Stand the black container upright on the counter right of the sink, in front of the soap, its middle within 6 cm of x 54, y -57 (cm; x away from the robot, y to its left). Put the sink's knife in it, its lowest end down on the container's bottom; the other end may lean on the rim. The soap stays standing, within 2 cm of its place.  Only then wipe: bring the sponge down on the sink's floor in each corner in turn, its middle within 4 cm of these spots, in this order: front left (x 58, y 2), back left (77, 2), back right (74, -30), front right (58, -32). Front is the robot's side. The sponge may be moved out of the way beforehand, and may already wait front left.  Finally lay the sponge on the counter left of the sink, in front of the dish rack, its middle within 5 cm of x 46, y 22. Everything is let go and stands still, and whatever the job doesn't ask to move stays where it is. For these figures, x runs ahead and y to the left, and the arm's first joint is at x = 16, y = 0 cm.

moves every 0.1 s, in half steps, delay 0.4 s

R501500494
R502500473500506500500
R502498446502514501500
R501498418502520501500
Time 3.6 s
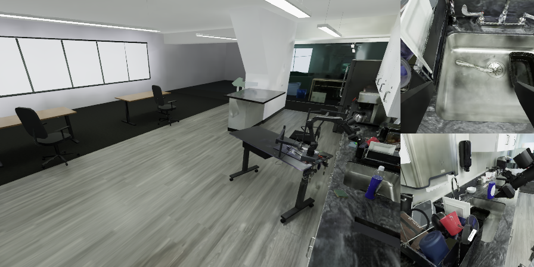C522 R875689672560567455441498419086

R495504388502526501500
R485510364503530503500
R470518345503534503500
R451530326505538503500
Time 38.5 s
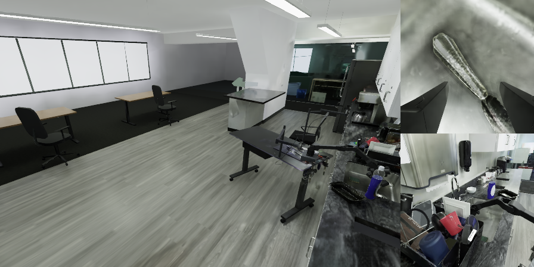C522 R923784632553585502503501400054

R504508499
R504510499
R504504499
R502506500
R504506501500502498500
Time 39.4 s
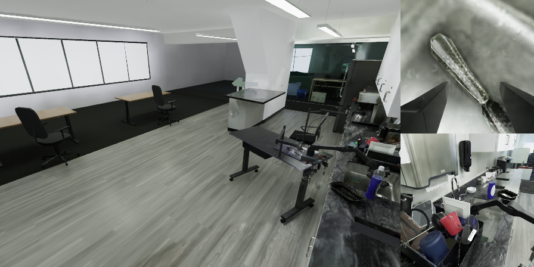C522 R924786632554584502503501400054

R500510500
R500510498
R500510500
R500508500
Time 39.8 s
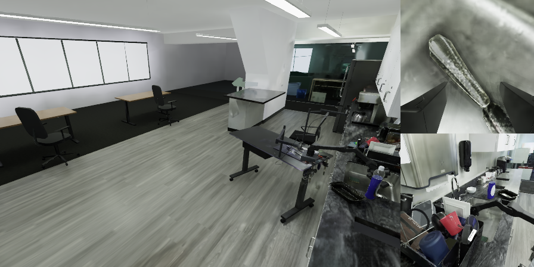C522 R925787632555583502502501400054

R502508500
R502510500
R500508500
R500508500
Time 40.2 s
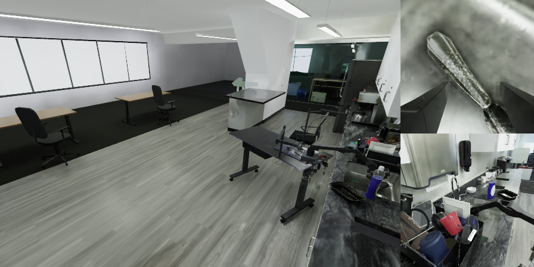C522 R925789632555584502502501400054

R500508500
R500506500
R500506500
R500506500
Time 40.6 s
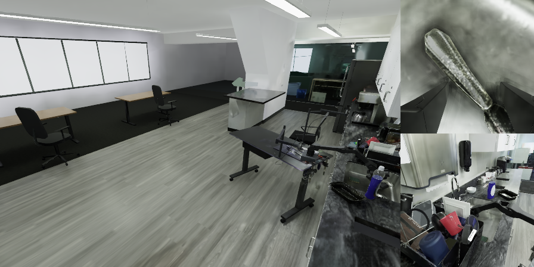C522 R925790632555584502502501400054

R500506500
R500500500
hold
hold
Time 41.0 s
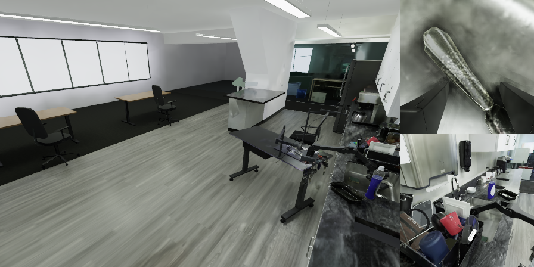C522 R925791632555583502502501400054

hold
R500502500500500500465
R500500500500500500465
R500500500500500500478
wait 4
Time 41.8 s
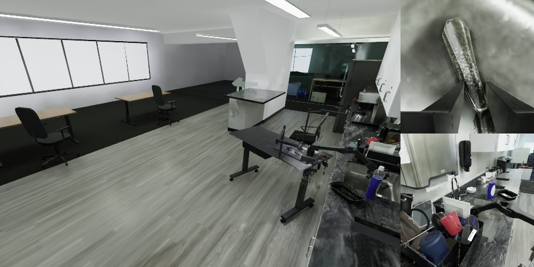C522 R925791632556583502502501400020

hold
R500502500500500500509
R500500500500500500509
R500500500500500500505
hold
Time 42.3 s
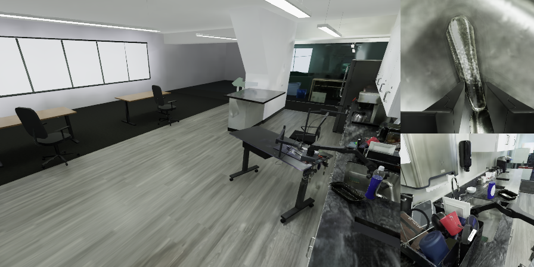C522 R925791632556583502502501400020

hold
hold
R500500500500500500473
R500500500500500500473
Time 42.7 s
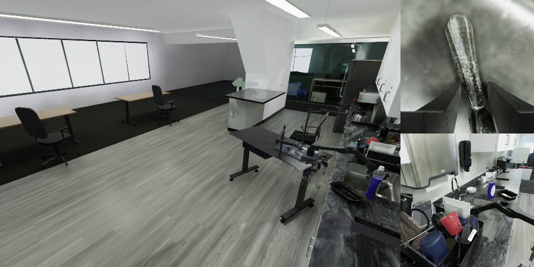C522 R925791631555583501502501400028

R499498496500500500482
R500500500500500500484
R500500498500500500484
R500500500500500500484
hold
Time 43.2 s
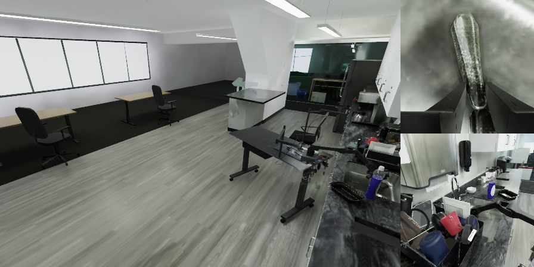C522 R925791632555583502502501400017

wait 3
R487486499
R473472498
R450456495501498512490
R437444494499494521490
R434446499499490523490
R438456500501492520490
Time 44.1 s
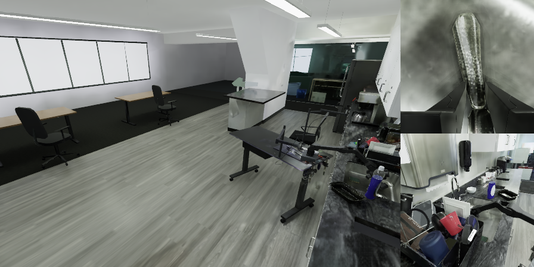C522 R923790632555584502502502400017

R465474500501496512490
R489488498
R504494501
R502496500
